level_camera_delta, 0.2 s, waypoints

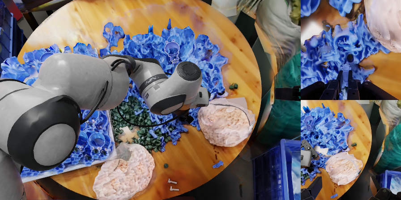R 366 555 295, -3 88 48, 100 2 4, 88. L 107 919 372, 0 100 0, 70 0 -71, 13. Camera 965, 0 90 44, 100 0 0

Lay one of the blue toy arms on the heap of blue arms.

L509503507500502500487
